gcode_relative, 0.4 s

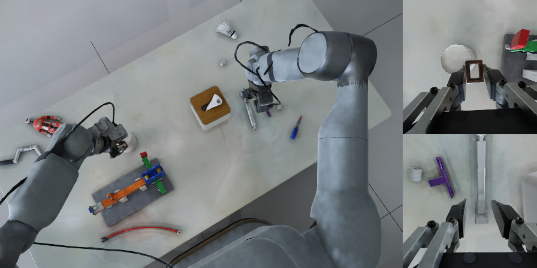R 451 -372 72, 5 -1 -100, 26 97 0, 37. L 510 103 118, 5 -26 -96, -99 -17 0, 23. Camera 143 0 1365, 21 -12 -97, -48 -88 0

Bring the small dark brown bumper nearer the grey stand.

T1 G91 G1 X0.0 Y0.0 Z0.0 A0.0 B0.0 C0.0 S35.7
T2 G91 G1 X-3.7 Y-46.0 Z-7.6 A-0.5 B0.1 C-2.9 S0.0
